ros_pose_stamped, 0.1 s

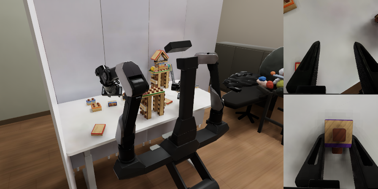R 220 -258 20, 33 -37 -87, -74 -67 0, 31. L 242 286 189, 61 -37 -71, -52 -86 0, 50. Camera -638 602 613, 79 -45 -41, -49 -87 0
right_pose: {position: {x: 0.2203, y: -0.2578, z: 0.0195}, orientation: {x: 0.883, y: -0.394, z: 0.235, w: 0.104}}
right_gripper: {position: 0.0309}
left_pose: {position: {x: 0.2422, y: 0.2857, z: 0.1891}, orientation: {x: 0.890, y: -0.246, z: 0.369, w: 0.104}}
left_gripper: {position: 0.0504}

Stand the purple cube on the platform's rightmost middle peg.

right_pose: {position: {x: 0.2209, y: -0.2587, z: 0.0194}, orientation: {x: 0.881, y: -0.397, z: 0.235, w: 0.104}}
right_gripper: {position: 0.0000}
left_pose: {position: {x: 0.2420, y: 0.2858, z: 0.1893}, orientation: {x: 0.890, y: -0.247, z: 0.369, w: 0.104}}
left_gripper: {position: 0.0516}
